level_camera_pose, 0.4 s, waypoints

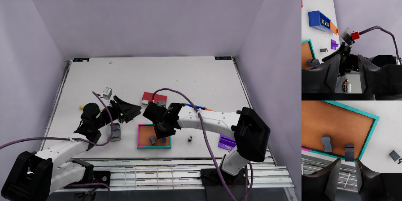R 41 794 348, -10 94 33, 96 0 29, 30. L -71 667 410, 83 5 56, 12 -99 -9, 39. Camera 881, -2 83 56, 100 2 0
R510698337490594533596500529030 L482667352583505556512401491039

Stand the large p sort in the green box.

R511704336490594532596500528030 L484664343596485524510440421040
